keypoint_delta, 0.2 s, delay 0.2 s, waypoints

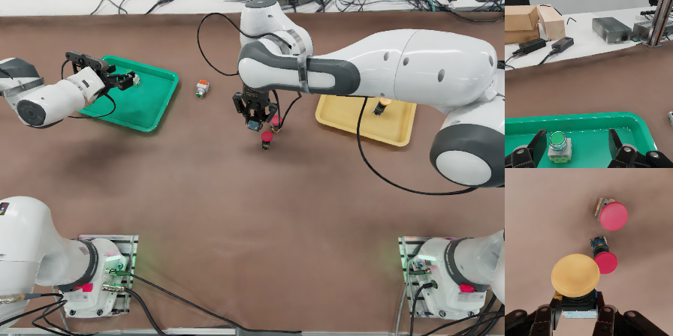R -7 790 418, -5 94 -33, 92 -8 -38, 37. L -451 802 625, 29 55 78, 94 0 -35, 68. Camera 936, -2 95 33, 100 2 0

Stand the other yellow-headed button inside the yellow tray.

R574494505567510538497514562 L552507481501506498491506498
